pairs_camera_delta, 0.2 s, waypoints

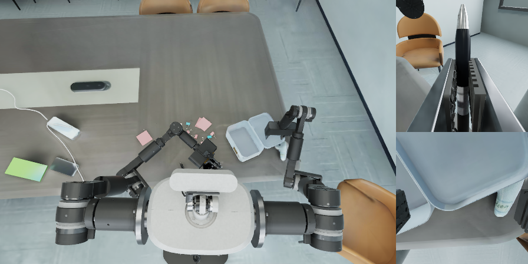R 432 28 1340, -2 44 90, 100 3 1, 80. L 102 175 1212, 75 66 -8, -64 68 -36, 9. Camera 1345, 2 -46 -89

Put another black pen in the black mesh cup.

R: position x=+0 y=+0 z=+0 | L: position x=-4 y=+2 z=+11 rotation rx=+0.2 ry=+0.0 rz=-0.1 grip=-9
